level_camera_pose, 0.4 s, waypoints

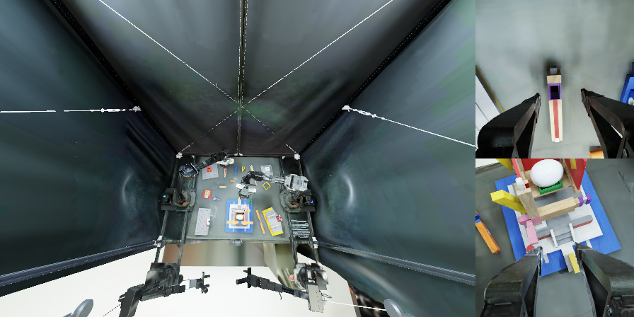R 57 1068 164, -19 70 -69, -96 2 29, 32. L -97 1197 487, 3 100 3, 100 -3 -3, 43. Camera 1234, 1 90 43, 100 -1 0
R514767291481570431404502529032 L476799372503600503600497497043

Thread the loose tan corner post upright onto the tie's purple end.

R514767291481570431404502529031 L474804371500600500600500497044
